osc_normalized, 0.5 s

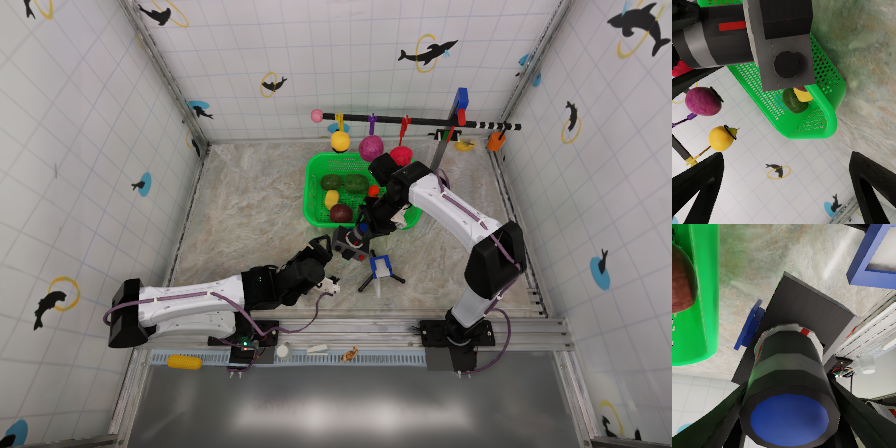R 241 -41 176, -13 51 -85, -95 -30 -3, 46. L 189 80 188, 84 -31 -45, -18 62 -76, 78. Camera -177 1 945, 50 4 -87, 1 -100 -4

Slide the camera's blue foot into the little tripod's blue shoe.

[0.016, 0.079, -0.031, 0.009, 0.111, -0.031, 1.00, 0.005, -0.003, -0.007, 0.000, 0.001, 0.006, -0.62]
